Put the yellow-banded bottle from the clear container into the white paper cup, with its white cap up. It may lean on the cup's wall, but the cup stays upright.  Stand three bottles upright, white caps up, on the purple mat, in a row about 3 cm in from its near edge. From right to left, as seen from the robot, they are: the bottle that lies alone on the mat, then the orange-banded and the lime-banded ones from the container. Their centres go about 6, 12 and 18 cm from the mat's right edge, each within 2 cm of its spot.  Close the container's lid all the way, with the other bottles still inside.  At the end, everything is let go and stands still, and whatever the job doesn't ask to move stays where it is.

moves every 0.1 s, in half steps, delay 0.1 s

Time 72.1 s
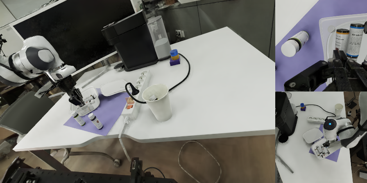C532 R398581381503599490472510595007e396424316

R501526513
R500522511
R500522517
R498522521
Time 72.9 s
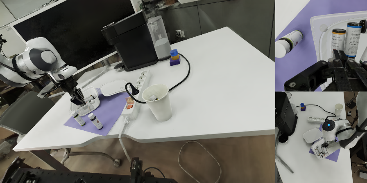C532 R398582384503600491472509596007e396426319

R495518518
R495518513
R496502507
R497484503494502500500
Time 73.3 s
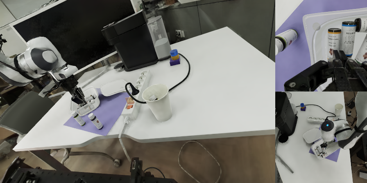C532 R398582386503600492472508596007e396426319

R501472504490502498500
R505460509487500498500
R514460514482500495515
R518464516479500495515
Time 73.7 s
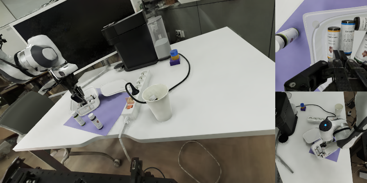C532 R399580387503599488473512595008e396426319

R521472516478500494512
R521482516480500494500
R514492514485500495500
R511500514486500497507
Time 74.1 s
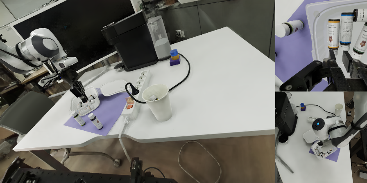C532 R402575389506598480473521594021e396426319

R510504513485500495507
R512504513483500497506
R512502516485500495500
R508504514489500497500
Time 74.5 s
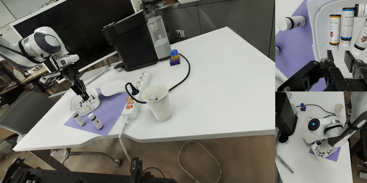C532 R404574389508596474474527593028e396427320

R503506511492500497500
R498508507493500498500
R498508504
R498506504
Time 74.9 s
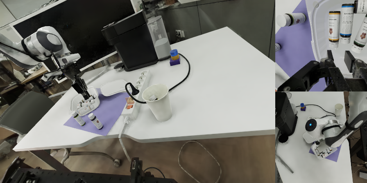C532 R405574390509596472474529592028e396429322

R498506504
R498504504
R498504504
hold
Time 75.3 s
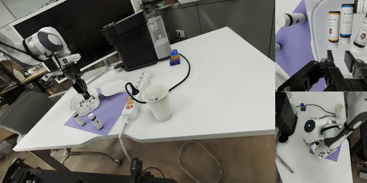C532 R404574391509595470474531591028e396430323

hold
hold
hold
hold
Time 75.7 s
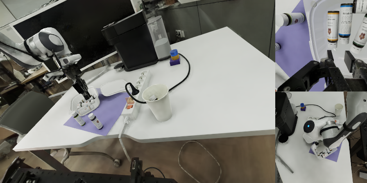C532 R404575391509595470474532591028e396431324

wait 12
R500516492501496501500
R503530486501494501500
R503532486501492501500
R504538490501492501500
R507542493504492502500
R507544496504492502500
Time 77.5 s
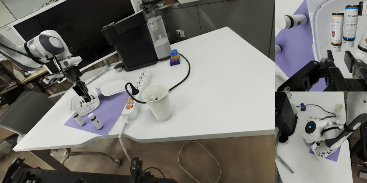C532 R404577388509595469474532591028e396431324

R509544497503492500500
R510540499503494500500
R508536500503494500500
R508536503503494500500
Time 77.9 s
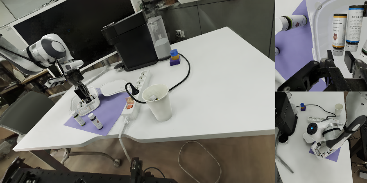C532 R405581387509595469473532591028e396432325

R507536502503494500500
R504536502504494502500
R504534502503494503500
R503526503501494501500
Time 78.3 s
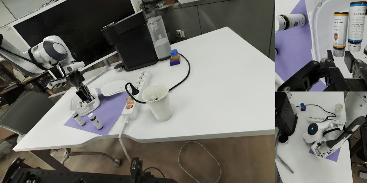C532 R405583387509595470473532591028e396433326

R503520503501494501500
R504518504501494501500
R504518504501494501472
R504516504501496501472
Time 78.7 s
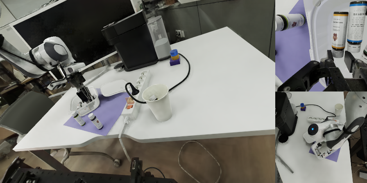C532 R405584387509595470472532591027e397434326

R503512503501496501475
R503508503501498501479
R503508503503498500479
R503508503501500499479
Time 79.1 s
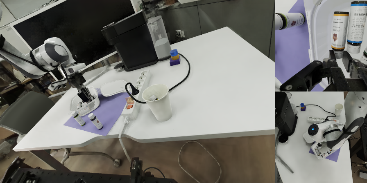C532 R405585387509595470470531590021e397434327

R503508503
R501508501
R501508501
R501508501
R501508501
R501508501
R501508501
R501508501
R501496504
R500482506
R500468506
R500456508
R498430507500500500490
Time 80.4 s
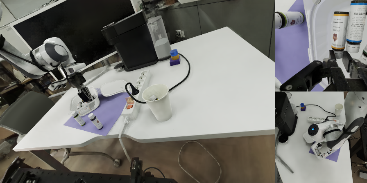C532 R405585387510595471470531590021e397434326

R500404506
R499372501500498500490
R499350496501496501490
R518354472503488503490
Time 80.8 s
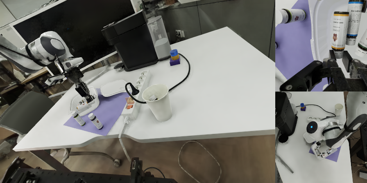C532 R406576390510595472469530590021e397430323

R537366446504482504490
R554408421503476506490
R567444405504476504490
R569472404504474504490
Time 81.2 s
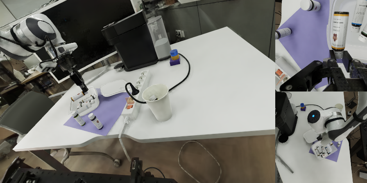C532 R412562387511596475460527588021e398421313

R550484425506480503490
R543500432506482503490
R543510437508480503490
R547516439508480503490
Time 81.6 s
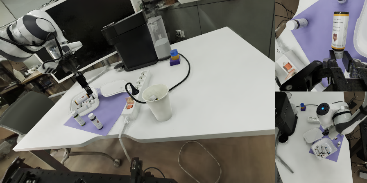C532 R421563377512597478451525583021e400417306

R539536449506484503490
R528548460506488503490
R515554475504492502490
R507558487503494500490
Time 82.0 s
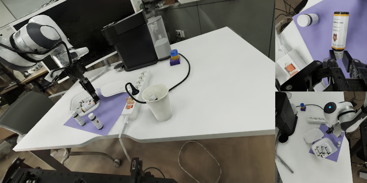C532 R427570370512598482444522580021e402417306

R506554494
R507546499
R507536502
R508526503
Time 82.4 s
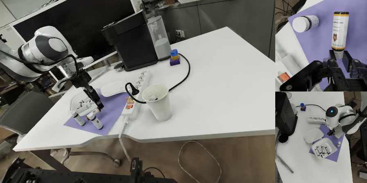C532 R427579367512598483441521578021e404421311

R507518507
R507514510
R507512510
R507512510
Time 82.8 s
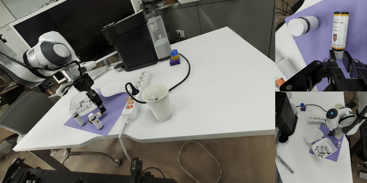C532 R427583367512598483440521578021e405423315

R505514509
R505508509
R504502510
R505496511
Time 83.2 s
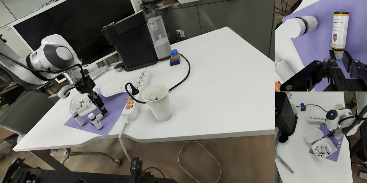C532 R427586367512598483440521577021e405425316

R505496511
R504496510
R504496510
R504496507
R501496504
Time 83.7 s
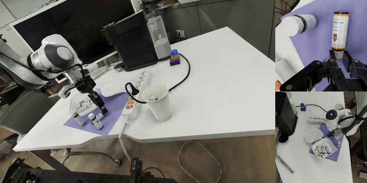C532 R428586368512598483441521578021e405425317

hold
hold
hold
hold
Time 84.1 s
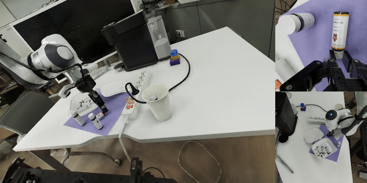C532 R428585368513598483442521579021e405425317

R502498496
R502498496
hold
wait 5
R499498501501498501514
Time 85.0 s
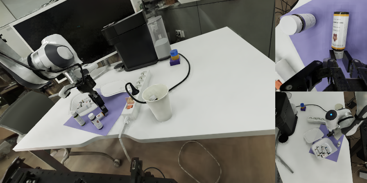C532 R428585368513598483442521579021e405425317

R499496501501498501514
R499496501501498501514
R499496501501498501507
R497484500495500513507
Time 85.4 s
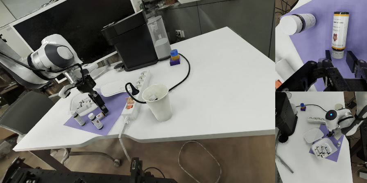C532 R428585368513598483442521579035e405425317

R496470498491502522507
R496468496482504534507
R499472499475506540500
R494482500472508546500
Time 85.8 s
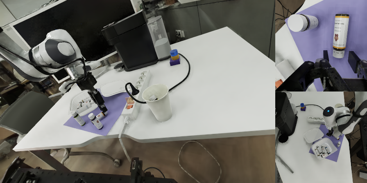C532 R428582367504597476441521578042e408424315

R490492504471508547500
R486504508470508550500
R483514511470510550500
R484522515475510555500
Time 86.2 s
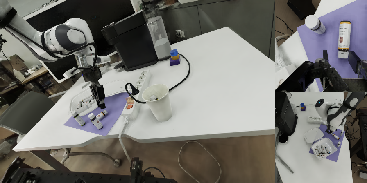C532 R428577365484591462439521576043e415427315

R484524518479510556500
R487526521486512558500
R488524522491514561500
R488522522497514555500
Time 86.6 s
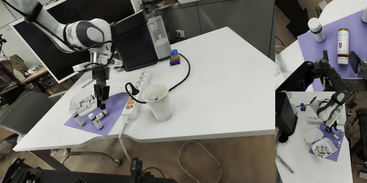C532 R428577364461579453437515576043e424435320

R490522524499512548500
R488520522502510534500
R485518522502508523500
R481514521502506514500
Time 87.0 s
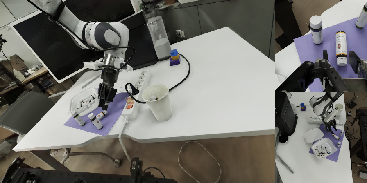C532 R429578364445569453439504579043e433442322

R481510518501504510500
R483510517501504507500
R486510514501504507500
R488512511500504506500
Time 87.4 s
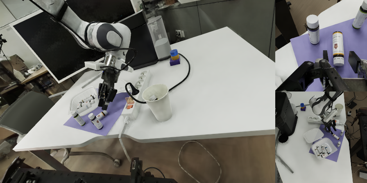C532 R427578366443568454439502579043e434444322

R494510506
R498508504
hold
hold
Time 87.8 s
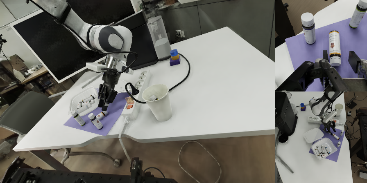C532 R426580367440566455440501580043e434446323

R501496499
R500496497
R499496499
R499496499
R499496499
R500496497
R500496497
R500496497
R500496497
R500496497
R500496497
R500496497
R500498497
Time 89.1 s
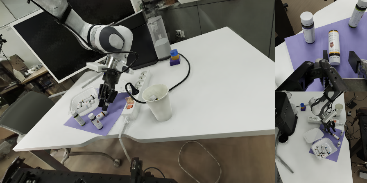C532 R426580367440566455440500580043e435446324

R499498496
R499500496
R499500496
hold
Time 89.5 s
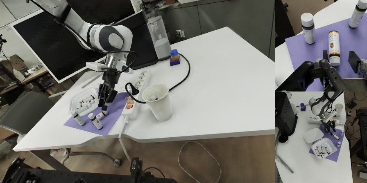C532 R426580367440566455440501580043e435446323

hold
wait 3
R499516499
R496530496
R493542493501502499500
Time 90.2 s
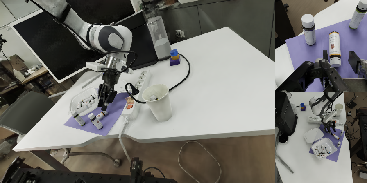C532 R426580366440566454440501580043e434446323

R493554493
R494546497
R496538501
R500528506
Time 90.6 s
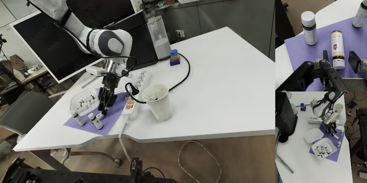C532 R425583364440566455440501580043e435446324

R503522509
R503518509
R503518509
R501518507503500500460
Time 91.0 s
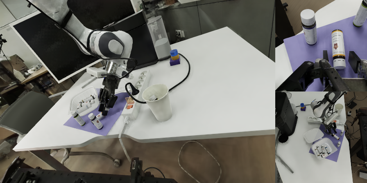C532 R425584364440567455441501580043e435447324

R501514507501500501460
R501508507501500501460
R501504507500500500470
R503500506500500500477
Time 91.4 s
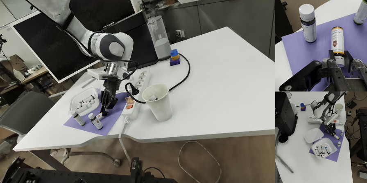C532 R425586365440567455441501580023e435448324

R501500504500500500478
R500472503502504490478
R500444500502510479490
R494434494498514463490
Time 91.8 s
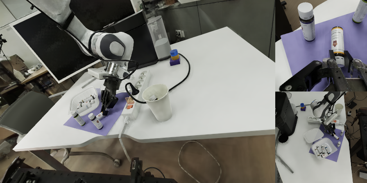C532 R425586366441568457441500581022e435447324

R485424481494516450490
R475426468489516445490
R471434458486514442490
R474442450485514440490
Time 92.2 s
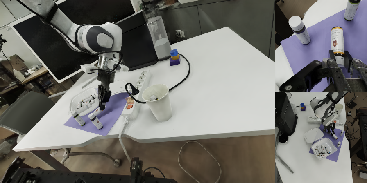C532 R425581369449576460448510585022e429439322

R481448449486514439490
R484452449487516437490
R486452450489516439490
R486452453494516439490
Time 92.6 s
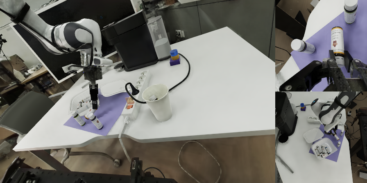C532 R420575366470585457461531587022e416429318

R487454454497516439490
R488456456503518439490
R490456457507518441490
R491460459513516441490
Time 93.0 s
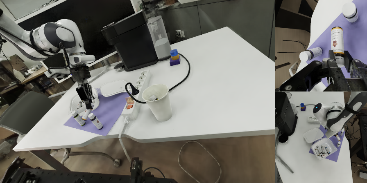C532 R417571363491590456479541589022e407423314

R491460459517516442490
R491464462521516444490
R491466462524516447490
R491466464527514447490
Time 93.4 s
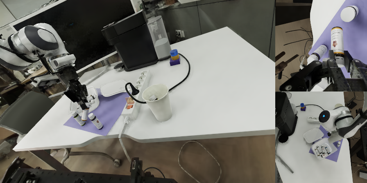C532 R415569361513592462497538592022e400418308

R491468464528514448490
R490468466528512448490
R489468469530512450490
R491470470530512450490
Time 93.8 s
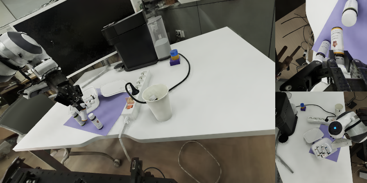C532 R413566359534589471512527596022e395415303

R492470472530512450490
R497480470525512451490
R499488473524512452490
R505506479518508464490
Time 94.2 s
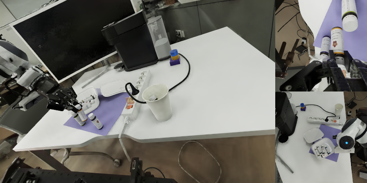C532 R411565357553583479522510597022e390415302

R507520485512506475490
R510528488506504483490
R513526493503502486490
R510518499502500487490
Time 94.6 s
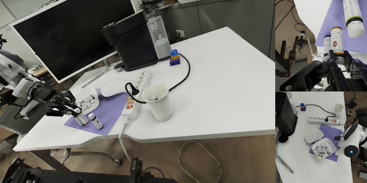C532 R410568355561577481527502596022e387417305

R508514503503500489490
R507512502503498492490
R508512500503498492490e478510512
R508512500503498492490e477510511
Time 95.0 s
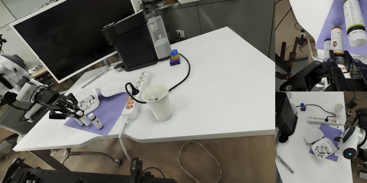C532 R410571355562576481528501596022e386419309

R506508500503498494490
R500506500
hold
hold
